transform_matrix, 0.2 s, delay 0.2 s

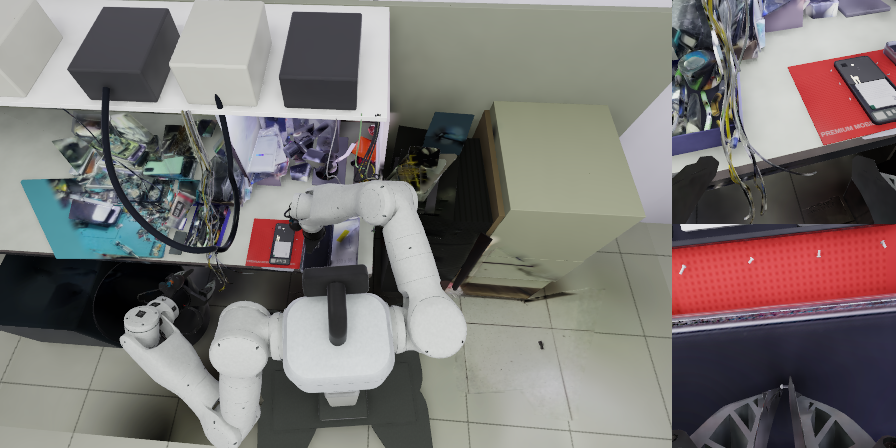R 399 64 33, -1 0 -100, 97 -26 -1, 11. L 260 410 154, 76 -30 -58, -38 -92 -2, 82. Camera -175 -7 1257, 47 0 -88, -5 -100 -2
right matrix: 0.257 0.966 -0.008 0.399 0.966 -0.257 0.000 0.064 -0.002 -0.007 -1.000 0.033; gripper: 0.011
left matrix: 0.531 -0.380 0.758 0.260 -0.234 -0.925 -0.300 0.410 0.815 -0.018 -0.580 0.154; gripper: 0.082

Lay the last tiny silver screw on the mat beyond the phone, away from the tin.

right matrix: 0.255 0.967 -0.003 0.400 0.967 -0.255 -0.003 0.064 -0.003 -0.002 -1.000 0.028; gripper: 0.010
